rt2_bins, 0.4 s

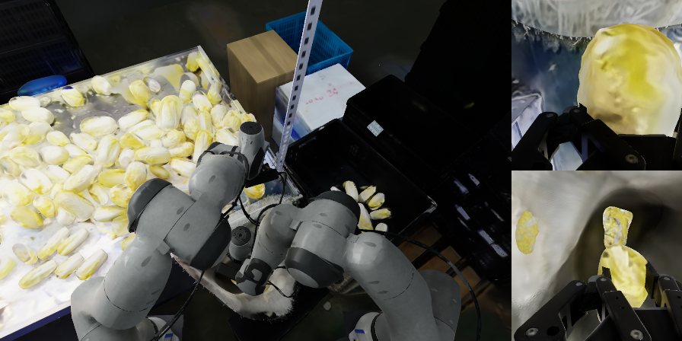R 283 71 -145, 2 0 -100, 43 90 1, 36. L 549 32 52, 0 0 -100, -30 95 0, 72. Camera -85 31 1121, 55 -1 -84, -2 -100 0

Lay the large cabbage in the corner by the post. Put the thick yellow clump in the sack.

0 134 130 38 130 130 125 255 128 128 119 128 128 128 162
